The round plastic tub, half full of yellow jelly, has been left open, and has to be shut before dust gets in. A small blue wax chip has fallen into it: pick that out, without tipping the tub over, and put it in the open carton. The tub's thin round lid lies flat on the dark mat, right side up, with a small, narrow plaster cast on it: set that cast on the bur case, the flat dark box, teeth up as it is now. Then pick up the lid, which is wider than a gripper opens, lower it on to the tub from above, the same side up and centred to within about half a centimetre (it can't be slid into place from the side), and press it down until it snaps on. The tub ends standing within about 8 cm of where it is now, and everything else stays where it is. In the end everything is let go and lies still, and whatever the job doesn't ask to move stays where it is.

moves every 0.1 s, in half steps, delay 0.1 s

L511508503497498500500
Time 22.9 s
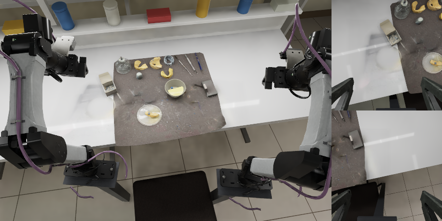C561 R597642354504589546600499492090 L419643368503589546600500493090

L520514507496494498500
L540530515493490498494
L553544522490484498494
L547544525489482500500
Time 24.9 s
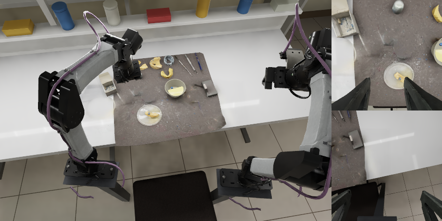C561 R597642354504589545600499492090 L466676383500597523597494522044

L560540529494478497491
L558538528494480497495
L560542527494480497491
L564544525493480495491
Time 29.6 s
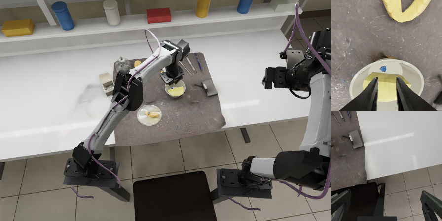C561 R597642354504589545600499492090 L511709401507599507586490551023

L500524503500512503500
L500518503500508500500
L500520503
L500522503
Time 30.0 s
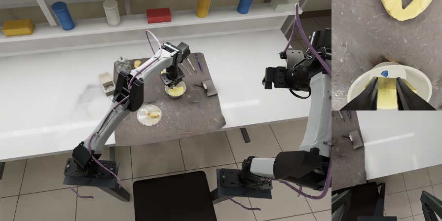C561 R597642354504589545600499492090 L511712401506600506588491547023

L500518503
L503510506
L503508506
L501506504
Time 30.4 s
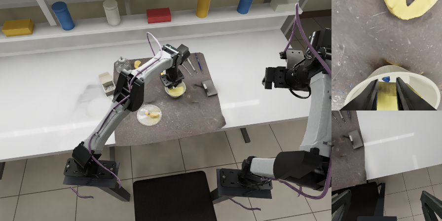C561 R597642354504589545600499492090 L511714400506600506588492547023

L500506503
L500506503
L500506503
L499506501
L499506501
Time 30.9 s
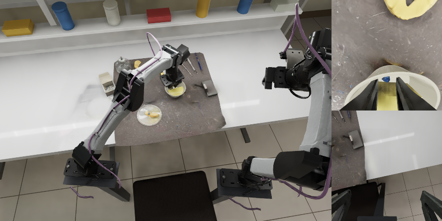C561 R597642354504589545600499492090 L511714400506600506588492547023

L499506501
L499502501
L499496501
L498494504
L498492507
L498492510
L493500507500500500500
L490512504
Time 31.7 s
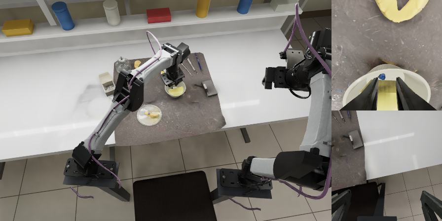C561 R597642354504589545600499492090 L512712402508599508588490546023

L489518502
L490518504
L491516505
L494512505
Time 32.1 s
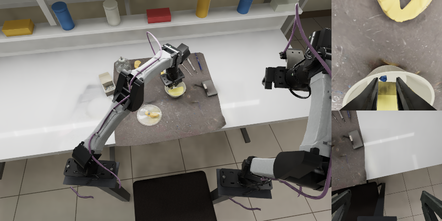C561 R597642354504589545600499492090 L511714401507600507588491546023

L494506505
L494506505
L491506505
L493506504
L493508504
L493506504
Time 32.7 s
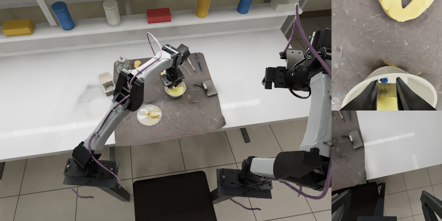C561 R597642354504589545600499492090 L511714401507600507588491546023

L493506504
L493504504
L493500504
L493496504
L494494505
L494494505
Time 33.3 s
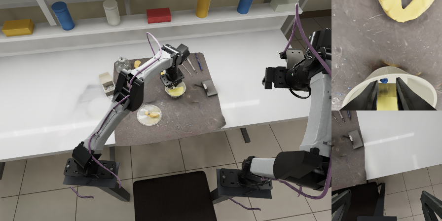C561 R597642354504589545600499492090 L511714401507600507588491546023

L497494503
L499494501
L500494500
L500494500
L499494501
L500494503
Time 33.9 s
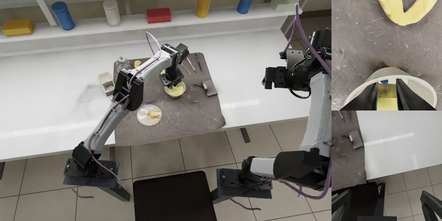C561 R597642354504589545600499492090 L511713402507600507588491546023

hold
L499504499
L496508496
L497506497
